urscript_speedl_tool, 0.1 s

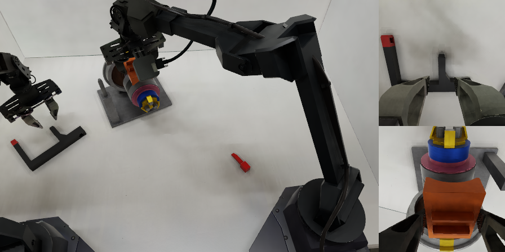R -148 511 545, -11 97 23, -90 0 -44, 58. L -418 635 454, 0 100 -1, 72 1 69, 37. Camera 715, -1 83 56, 100 1 0

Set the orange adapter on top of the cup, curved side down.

speedl(in_tool([0.003, 0.000, 0.003, 0.00, 0.00, 0.00]), a=5) # right
rq_move(193) # right
speedl(in_tool([0.000, 0.000, 0.000, 0.00, 0.00, 0.00]), a=5) # left
rq_move(117) # left
